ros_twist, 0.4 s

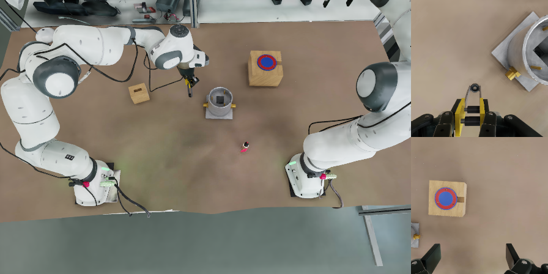R 529 -558 509, 5 -1 -100, 3 -100 2, 87. L 424 36 163, 3 -6 -100, -75 -66 2, 32. Camera -260 -12 1160, 36 -2 -93, -4 -100 1

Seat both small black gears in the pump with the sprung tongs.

right_twist: {linear: {x: 0.000, y: 0.000, z: 0.000}, angular: {x: 0.00, y: 0.00, z: 0.00}}
right_gripper: {position: 0.087}
left_twist: {linear: {x: -0.007, y: -0.020, z: 0.059}, angular: {x: 0.00, y: 0.00, z: 0.20}}
left_gripper: {position: 0.000}
